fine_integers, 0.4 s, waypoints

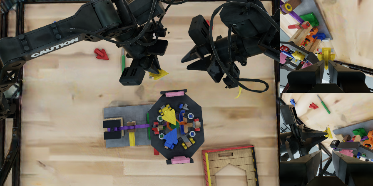R 109 -102 239, -16 74 -66, -58 -61 -54, 21. L 102 -25 175, -49 -51 -71, 87 -32 -38, 7. Camera 3 -4 870, 5 3 -100, 0 -100 -3
10949,-10197,23917,-22503,6468,5112,2068,10225,-2503,17506,21911,17738,-11631,720

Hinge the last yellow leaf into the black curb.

10973,-10192,23917,-22501,6471,5096,2077,10734,-3723,18896,22714,14636,-11977,0
